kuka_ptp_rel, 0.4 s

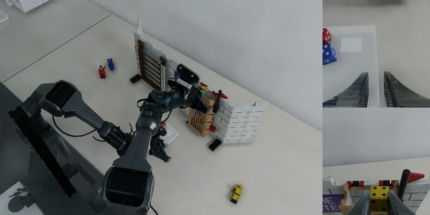R joints 35 87 -65 -65 35 80, 417 -163 289, 90 -5 -44, -5 -100 0, 20. L joints -71 132 -88 56 48 -105, 297 -104 31, 69 -2 -72, -5 -100 -2, 20. Camera -108 -512 1010, 43 43 -79, 70 -71 -1

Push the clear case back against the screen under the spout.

R: GRIP(0.0)
L: PTP_REL {A1 0.07, A2 0.17, A3 -0.18, A4 0.00, A5 0.01, A6 0.06}
L: GRIP(21.0)
